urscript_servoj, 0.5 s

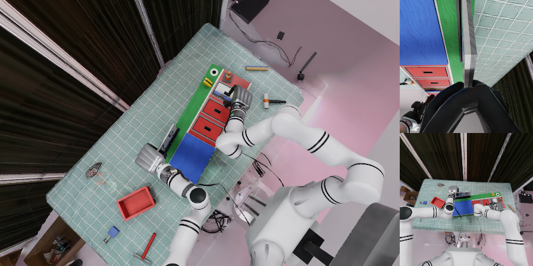R joints 87 -92 17 -71 65 97 -13, 460 -282 130, 70 13 -70, 18 -98 0, 36, tips -23 90 124, -43 118 151, -31 77 82, -45 76 74, -65 69 67. L joints -82 -80 -30 -90 -28 66 59, 529 77 204, 14 -61 -78, 98 19 2, 8, tips 15 99 109, 45 106 139, 39 79 96, 49 70 65, 58 73 48. Camera 351 26 1123, 10 -11 -99, -77 -63 -1
servoj([1.5225, -1.6039, 0.3017, -1.2393, 1.1275, 1.6899, -0.2253]) # right
rq_move(165) # right
set_thumb([-0.023, 0.090, 0.124]) # right
set_index([-0.043, 0.118, 0.151]) # right
set_middle([-0.031, 0.077, 0.082]) # right
set_ring([-0.045, 0.076, 0.074]) # right
set_little([-0.065, 0.069, 0.067]) # right
servoj([-1.4398, -1.4012, -0.5268, -1.5669, -0.4882, 1.1539, 1.0376]) # left
rq_move(235) # left
set_thumb([0.015, 0.099, 0.109]) # left
set_index([0.045, 0.106, 0.139]) # left
set_middle([0.039, 0.079, 0.096]) # left
set_ring([0.049, 0.070, 0.065]) # left
set_little([0.058, 0.073, 0.048]) # left

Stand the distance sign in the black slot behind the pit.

rq_move(167) # right
set_thumb([-0.023, 0.090, 0.123]) # right
servoj([-1.4519, -1.4184, -0.5180, -1.5630, -0.4931, 1.1735, 1.0382]) # left
rq_move(255) # left
